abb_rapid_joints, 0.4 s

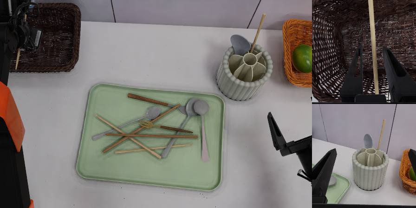R joints 7 76 -12 -70 15 0, 313 -247 236, 92 38 7, 38 -92 2, 96. L joints 3 136 -137 53 13 18, 542 404 115, 52 27 -81, -8 -93 -36, 26. Camera 71 27 925, 33 2 -94, 5 -100 0
T_ROB_R: MoveAbsJ [6.8,75.6,-12.0,-70.3,15.3,-0.5], vmax, fine, tool0;
T_ROB_R: g_MoveTo 96.2;
T_ROB_L: MoveAbsJ [3.5,136.3,-137.0,53.2,12.7,18.2], vmax, fine, tool0;
T_ROB_L: g_MoveTo 25.8;

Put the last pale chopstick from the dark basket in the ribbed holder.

T_ROB_R: g_MoveTo 96.8;
T_ROB_L: MoveAbsJ [3.7,137.1,-136.5,51.9,12.0,18.5], vmax, fine, tool0;
T_ROB_L: g_MoveTo 0.0;
